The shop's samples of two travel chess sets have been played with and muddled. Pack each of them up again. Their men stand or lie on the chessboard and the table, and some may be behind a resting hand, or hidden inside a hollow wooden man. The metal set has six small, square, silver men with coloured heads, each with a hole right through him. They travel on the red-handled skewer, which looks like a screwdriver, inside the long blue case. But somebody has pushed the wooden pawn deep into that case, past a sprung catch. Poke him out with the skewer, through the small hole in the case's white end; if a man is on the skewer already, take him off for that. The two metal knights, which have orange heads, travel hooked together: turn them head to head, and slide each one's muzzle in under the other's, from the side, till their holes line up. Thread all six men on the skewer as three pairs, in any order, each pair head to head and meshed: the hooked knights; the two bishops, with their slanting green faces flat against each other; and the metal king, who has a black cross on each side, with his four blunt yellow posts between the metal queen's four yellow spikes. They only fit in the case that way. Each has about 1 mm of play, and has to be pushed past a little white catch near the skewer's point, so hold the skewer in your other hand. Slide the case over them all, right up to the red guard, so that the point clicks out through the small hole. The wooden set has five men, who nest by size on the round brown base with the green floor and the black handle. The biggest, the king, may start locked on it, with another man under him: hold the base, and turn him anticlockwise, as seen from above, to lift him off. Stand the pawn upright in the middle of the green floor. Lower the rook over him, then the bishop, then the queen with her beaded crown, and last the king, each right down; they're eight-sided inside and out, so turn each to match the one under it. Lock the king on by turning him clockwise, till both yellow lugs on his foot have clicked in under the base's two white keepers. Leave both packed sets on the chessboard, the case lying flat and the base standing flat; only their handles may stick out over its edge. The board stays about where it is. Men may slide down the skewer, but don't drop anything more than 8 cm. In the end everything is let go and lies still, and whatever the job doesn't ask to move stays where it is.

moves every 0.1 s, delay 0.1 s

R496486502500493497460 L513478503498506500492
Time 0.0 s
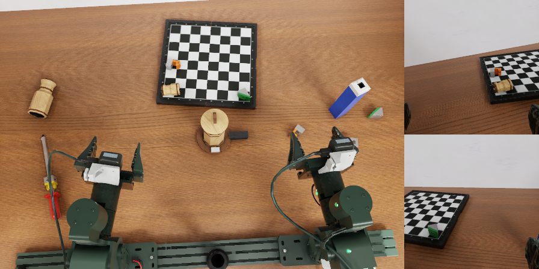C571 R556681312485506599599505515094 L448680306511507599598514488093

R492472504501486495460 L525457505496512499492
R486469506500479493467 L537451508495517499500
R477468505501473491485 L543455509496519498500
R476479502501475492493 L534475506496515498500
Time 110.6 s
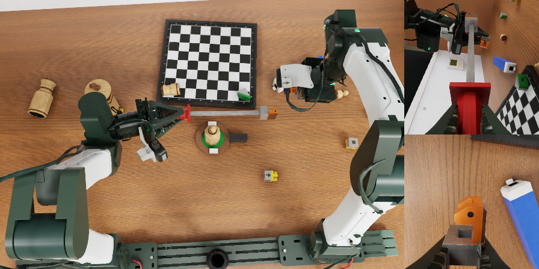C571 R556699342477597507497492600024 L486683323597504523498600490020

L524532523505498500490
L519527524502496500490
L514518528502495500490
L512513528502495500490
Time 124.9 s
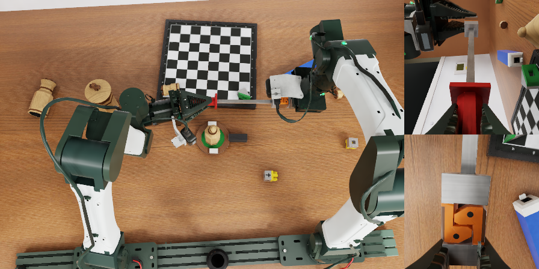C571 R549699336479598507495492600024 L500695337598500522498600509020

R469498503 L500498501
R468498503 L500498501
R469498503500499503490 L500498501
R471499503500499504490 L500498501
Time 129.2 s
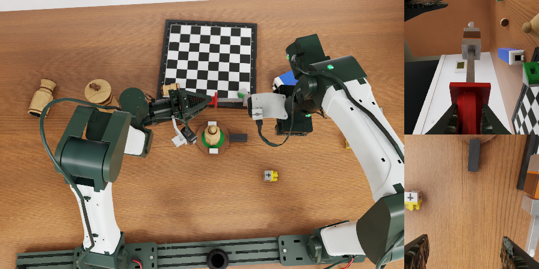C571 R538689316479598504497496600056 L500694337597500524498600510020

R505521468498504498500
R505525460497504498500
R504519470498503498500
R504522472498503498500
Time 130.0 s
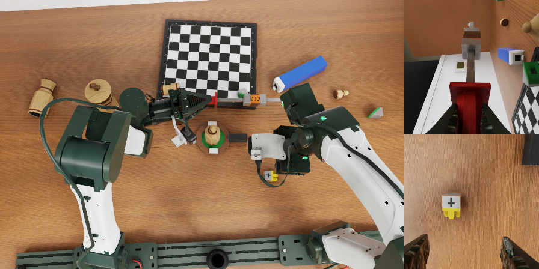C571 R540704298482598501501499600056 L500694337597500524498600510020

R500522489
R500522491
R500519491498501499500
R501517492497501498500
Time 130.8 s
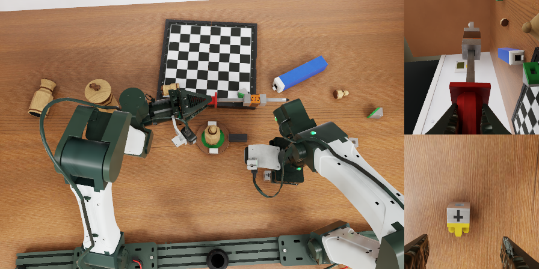C571 R538712297481598502503498600056 L500694337597500524498600510020

R502514492497501498500
R502511492
R502509493
R503507494
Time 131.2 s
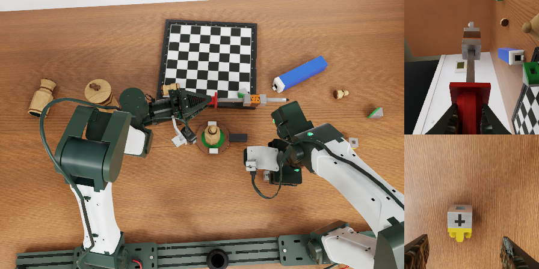C571 R538714296482598501503499600056 L500694337597500524498600510020

R503507494
R503507494
R503507494
R502505495
R501503497
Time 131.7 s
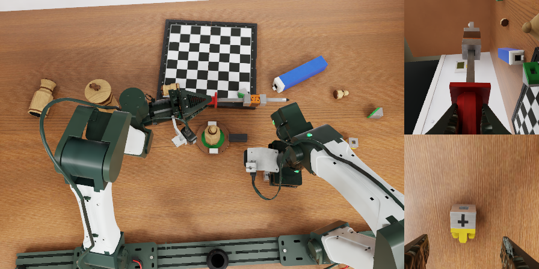C571 R539715295483599500503501600056 L500694337597500524498600510020

R500501499
hold
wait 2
R497513499501500501500
R495525499
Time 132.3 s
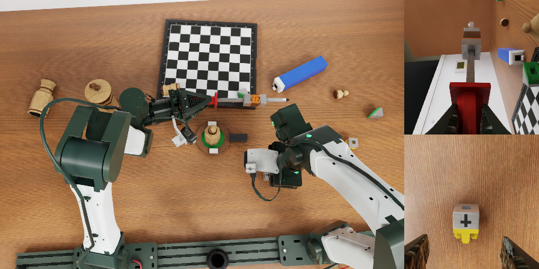C571 R538716296482598502503499600056 L500694337597500524498600510020

R496530496
R497527496
R498515497
R500506498
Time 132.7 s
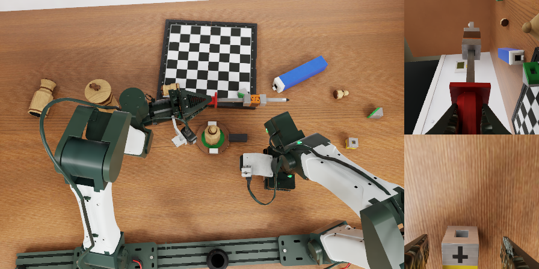C571 R537726295483598501503500600056 L500694337597500524498600510020

hold
hold
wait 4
R499500500500500501460
R499499500500500501460
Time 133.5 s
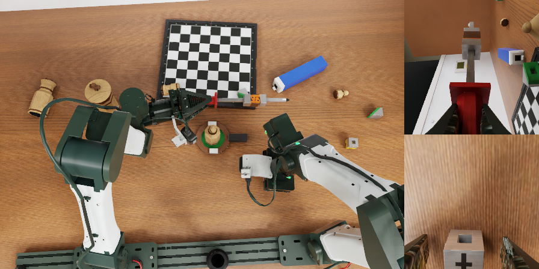C571 R537726295483598501503500600035 L500694337597500524498600510020

R500500500500500500465
R500500500500500500477
R500500499500500500477
R500500499500500500477
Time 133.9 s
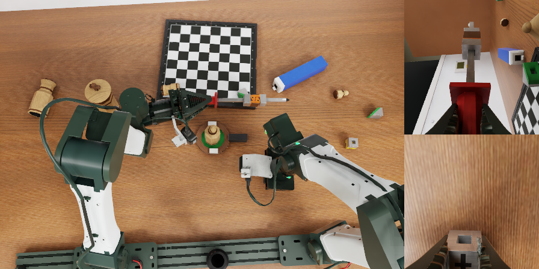C571 R537726295483598501503500600024 L500694337597500524498600510020

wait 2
R497487507503500502490
R493474514507500504490
R497459521508499504490
R500448528509499504490
R510458536507498503490
R516471541505496502490
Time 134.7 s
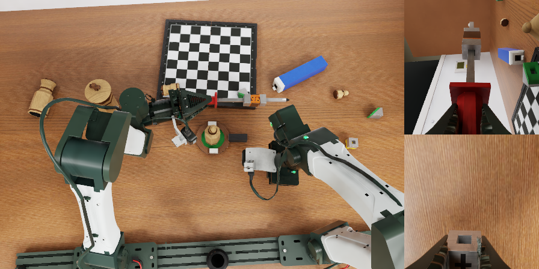C571 R539715299481598504506497600024 L500694337597500524498600510020

R519482540502494501490
R519484538502492502490
R519481539503492503490
R519479541505492503490
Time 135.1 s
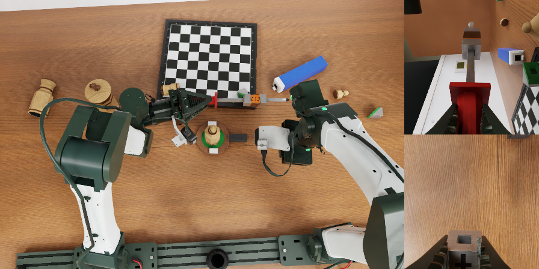C571 R547711310481598503505498600024 L500694337597500524498600510020

R518479542505492503490
R519479541505492503490
R519479541505492503490
R517479542505492503490
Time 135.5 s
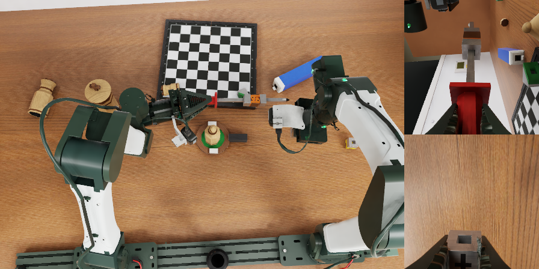C571 R554706322480598504502496600024 L500694337597500524498600510020

R514480540505493503490
R511481535505494503490
R509483529505495503490
R506486523505495502490
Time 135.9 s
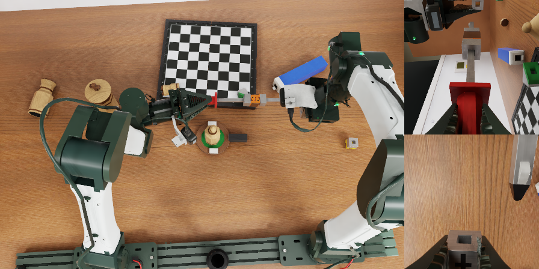C571 R559701333478597506498494600024 L500694337597500524498600510020

R498490516504496502490
R492492510503497502490
R489492508502498502490
R488492508502498502490
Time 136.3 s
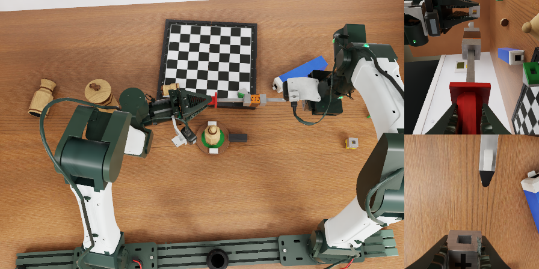C571 R559701335477597507497492600024 L500694337597500524498600510020

R486492508
R487493507
R487493507
R489493508
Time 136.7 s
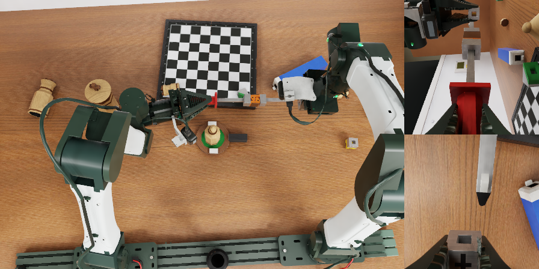C571 R556700335477597507495492600024 L500694337597500524498600510020

R491493508
R494493508
R495493507
R496494507
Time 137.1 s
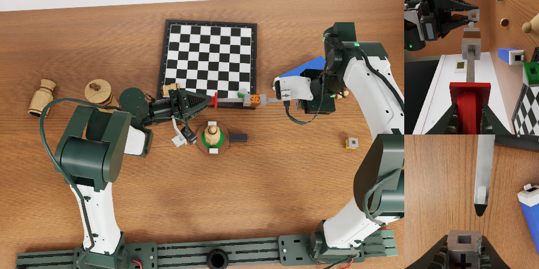C571 R555700336477597507496492600024 L500694337597500524498600510020

R496494507
R496494507
R496495505
R497497502
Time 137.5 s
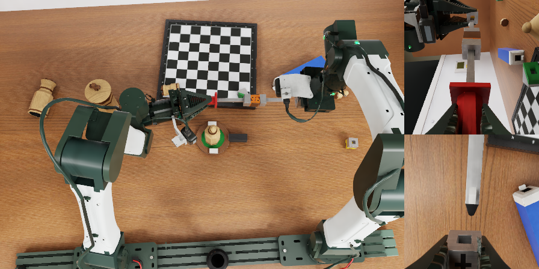C571 R555699337476597508495490599024 L500694337597500524498600510020

R498499501
hold
hold
hold
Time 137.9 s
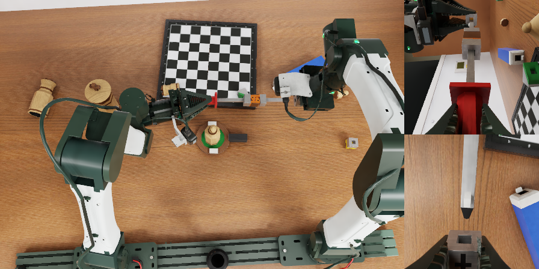C571 R554699337475597508495490599024 L500694337597500524498600510020

hold
R496500500
R492500500
R489500500
R489500501
R493500501
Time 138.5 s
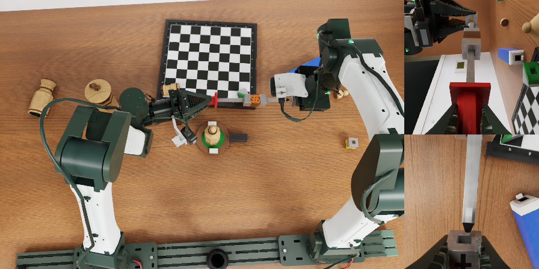C571 R551699337475597507494491599024 L500694337597500524498600510020

R497500501
hold
hold
hold
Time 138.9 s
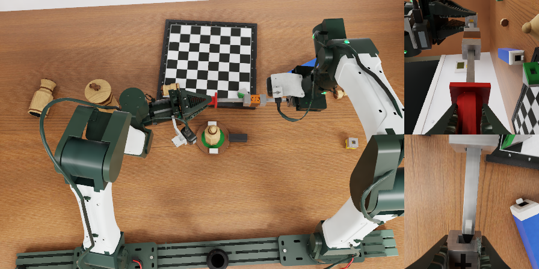C571 R550699337475597507495491600024 L500694337597500524498600510020

hold
R497500501
R493500501
R487500500
R482499500500501499490
R478499500
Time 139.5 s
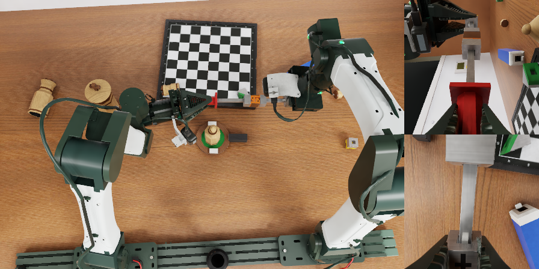C571 R547699337477597507495491599024 L500694337597500523498600510020

R472498500
R471498500
R472498500
R479498500499501503490
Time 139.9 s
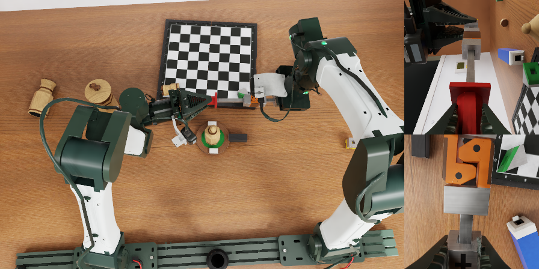C571 R539698337479597508495491599024 L500694337597500524498599510020

R480498499499501503490
R481498499500501503490
R482498499
R487498500
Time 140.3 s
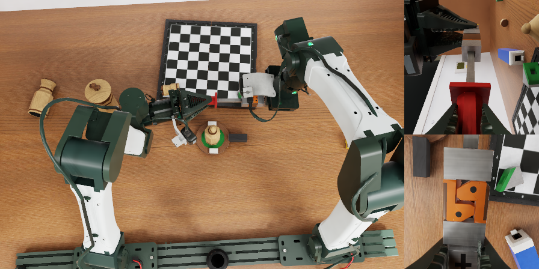C571 R533698337478597507496491600024 L500694337597500523498599510020

R488498500
R488498500
R488498501
R488498501
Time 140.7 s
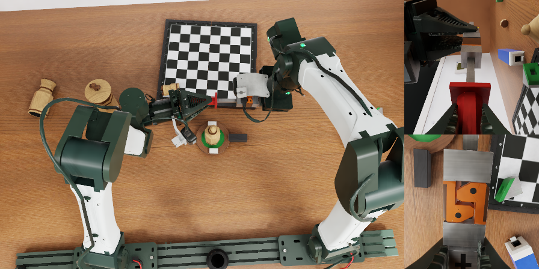C571 R530698337477597507496492600024 L500694337597500523498599510020

R488498501
R490498501
R493498501
R496498501
